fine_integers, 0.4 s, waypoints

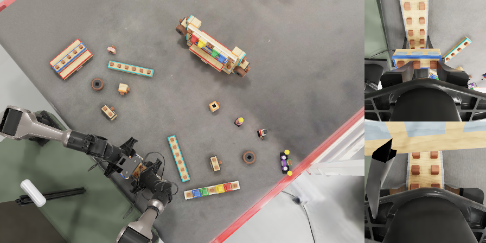R 183 -103 27, -12 64 -76, 99 17 -2, 63. L 193 -69 162, 14 -39 -91, 98 18 7, 45. Camera 304 -226 1498, 10 10 -99, 74 -68 0
18256,-10335,2718,-16336,-19246,-5905,6307,19259,-6940,16214,17814,21073,-2942,4509

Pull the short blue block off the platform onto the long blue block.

18494,-10712,2560,-16454,-19422,-5845,7734,19703,-6536,16244,17581,21292,-2866,3096
